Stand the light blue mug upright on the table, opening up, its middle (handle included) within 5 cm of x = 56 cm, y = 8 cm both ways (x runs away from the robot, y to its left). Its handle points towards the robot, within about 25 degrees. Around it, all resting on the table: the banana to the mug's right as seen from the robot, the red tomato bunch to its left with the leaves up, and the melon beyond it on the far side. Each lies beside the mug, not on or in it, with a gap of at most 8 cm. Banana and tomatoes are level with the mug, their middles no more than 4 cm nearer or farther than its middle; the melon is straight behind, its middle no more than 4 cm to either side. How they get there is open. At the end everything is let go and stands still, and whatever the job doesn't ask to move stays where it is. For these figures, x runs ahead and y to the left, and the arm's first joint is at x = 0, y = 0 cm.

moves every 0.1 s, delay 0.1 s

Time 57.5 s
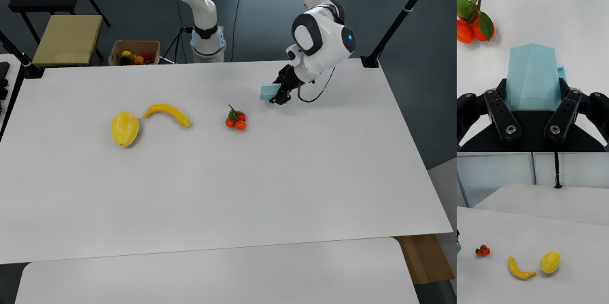C565 R549697405457589518519490598074e508599483

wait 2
R492496496502498494490
R485492494504497489490
R475487490506495482490
R467482488506494477490
R462479490506493475490
R461478493505492474490
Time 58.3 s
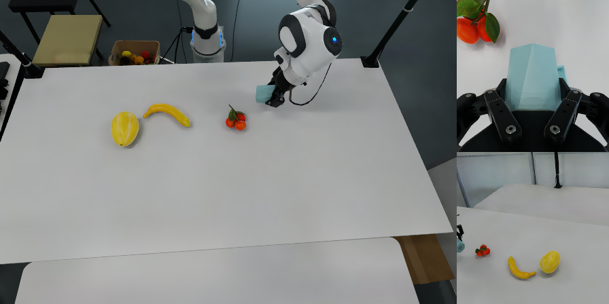C565 R544695401472593523513479597074e503597483

R463479495505491474490
R464481496504491475490
R465482496503491475490
R465483495503491475490
R465484494502492474490
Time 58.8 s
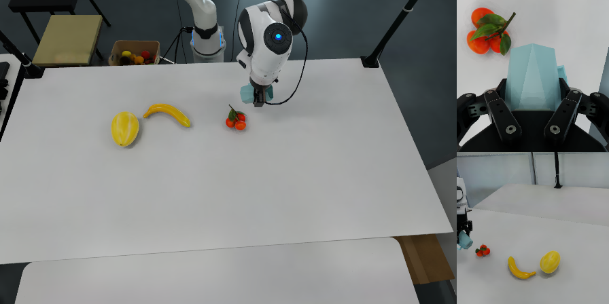C565 R530687397500595530495470595074e491592486

R464484494502492474490
R464485496502492475490
R464485497503492475490
R465486495502492475490
R466488493502492475490
